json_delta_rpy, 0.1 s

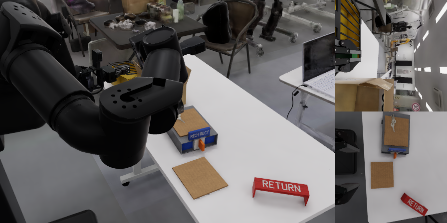R 360 -201 283, 27 0 -96, 0 -100 0, 61. L 416 440 99, 96 26 -4, 26 -97 0, 8. Camera 39 -869 761, 34 75 -56, 91 -42 0

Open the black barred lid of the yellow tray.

{"right": {"grip": 0.56}, "left": {"grip": 0.05}}
